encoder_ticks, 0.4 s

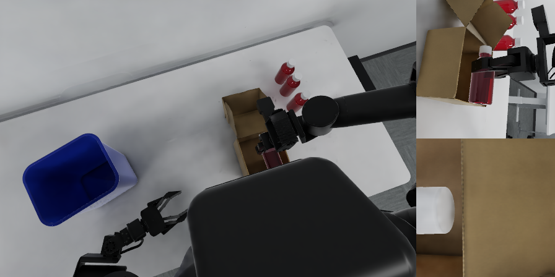R joints -76 -63 117 -129 -146 14 -67, 223 -200 101, -11 -4 -99, 0 -100 4, 51. L joints 64 33 10 -130 8 -16 -53, 132 134 183, 24 -92 -31, -97 -26 0, 50. Camera 154 46 859, 21 -6 -97, -28 -96 0
1185,1337,3380,578,385,2212,1282,51,2774,2425,2161,573,2141,1863,1442,50

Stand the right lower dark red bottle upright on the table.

1140,1039,3371,438,592,2306,1402,41,2774,2425,2161,573,2141,1863,1442,50
